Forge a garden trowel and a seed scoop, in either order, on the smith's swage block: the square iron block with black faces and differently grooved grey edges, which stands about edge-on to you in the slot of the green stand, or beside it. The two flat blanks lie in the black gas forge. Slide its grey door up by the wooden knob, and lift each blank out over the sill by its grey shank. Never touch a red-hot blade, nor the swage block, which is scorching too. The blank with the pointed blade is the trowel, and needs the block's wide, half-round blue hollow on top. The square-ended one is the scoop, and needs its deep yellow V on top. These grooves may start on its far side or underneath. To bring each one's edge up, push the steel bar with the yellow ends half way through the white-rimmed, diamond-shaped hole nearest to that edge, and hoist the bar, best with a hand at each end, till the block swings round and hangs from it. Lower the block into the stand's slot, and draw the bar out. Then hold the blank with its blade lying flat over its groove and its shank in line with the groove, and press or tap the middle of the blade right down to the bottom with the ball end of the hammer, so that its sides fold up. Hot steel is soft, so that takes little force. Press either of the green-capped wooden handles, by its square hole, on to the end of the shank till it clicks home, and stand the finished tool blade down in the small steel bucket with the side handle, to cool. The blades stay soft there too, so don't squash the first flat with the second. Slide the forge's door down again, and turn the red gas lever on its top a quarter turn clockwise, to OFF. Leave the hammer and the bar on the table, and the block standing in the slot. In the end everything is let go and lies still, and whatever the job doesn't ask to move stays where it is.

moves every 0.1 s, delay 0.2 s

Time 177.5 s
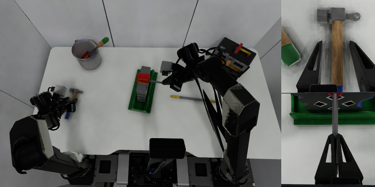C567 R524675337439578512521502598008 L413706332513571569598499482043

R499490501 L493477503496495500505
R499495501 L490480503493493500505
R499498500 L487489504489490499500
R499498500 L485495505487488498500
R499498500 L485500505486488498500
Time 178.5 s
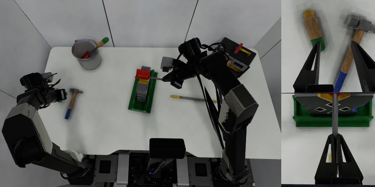C567 R524670338438577513521501598008 L401696334497590544599495516047

L491503503490493498500
L492502503492494499500
L493502502492494499500
L493502502493494499500
L494502502494495499500
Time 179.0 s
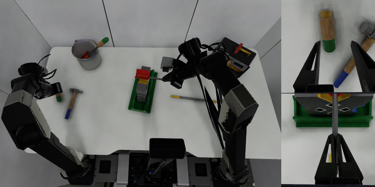C567 R523669338438577513521501598008 L396696335493596528595497532047

L494502501494496499500
L494502501494496499500
L497502500496498499500
L499502500
hold
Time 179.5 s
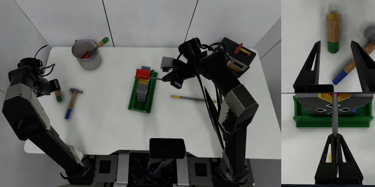C567 R523669338438577513521501598008 L393696336493598519592499539047

hold
hold
hold
hold
hold
hold
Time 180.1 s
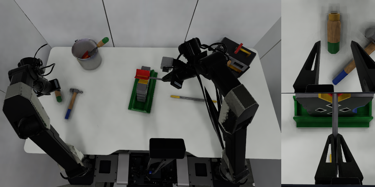C567 R523669338438577513521501598008 L393697336493598518592499539047

L500505499
L500510500
L500518499
L500523499
L500523498
L500519499
L500511499
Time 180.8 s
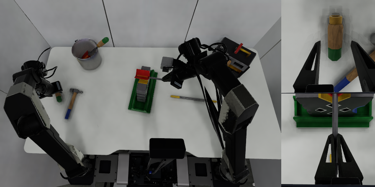C567 R523669338438577513521501598008 L393703336493598518592499539047

L500506499
L500503500
hold
L500501500499500501460
L500501500499500501460
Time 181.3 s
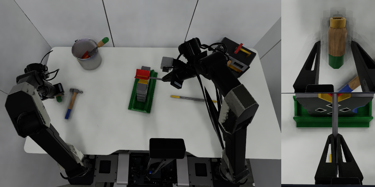C567 R523669338438577513521501598008 L393707336493598517592499539047

L501501500500500500466
L501500500500500500478
L501500500500500500478
L500500500500500500478
L500497500
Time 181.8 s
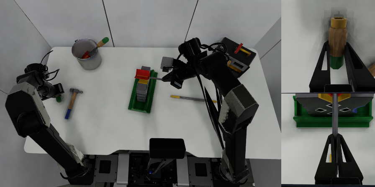C567 R523669338438577513521501598008 L393707336493598517592500539023

L501494500
L500487500
L500482500
L499482501
L500484501
L500490502
L500494501
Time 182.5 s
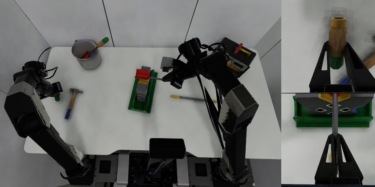C567 R523669338438577513521501598008 L393703335493599515592500539023

L500497501
L500498500
L500498501
L500498500
hold
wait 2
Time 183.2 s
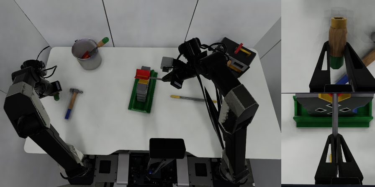C567 R523669338438577513521501598008 L393701336493598516592500539023

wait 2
R501499498498502501493 L503499500501502500490
R502497495496503501493 L506497499502505500490
R504494489491507502493 L513494497504511500490
R505492485487510503493 L519491497506516500490
R506491481486511503493 L522489496508518500490
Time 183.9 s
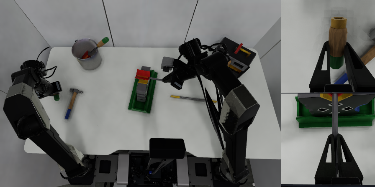C567 R524669336437577511525506597008 L394700335494598518593500536023

R507491480486511502493 L523487495509518500490
R507492481485511502493 L523487494509518501490
R506492482484512502493 L523487495509518501490
R505493483484512501493 L524488495509519501490
R505493482485511501493 L523488495509519501490
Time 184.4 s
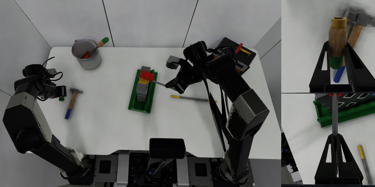C567 R526665328435575505543531585008 L405696333502595531600497505023

R505494483485511501493 L523488495509518502490
R505494483484511501493 L523488495509518502490
R504494484484511501493 L524489495509518502490
R504495485484512500493 L523489495510518502490
R504495485484512500493 L523489495510518502490
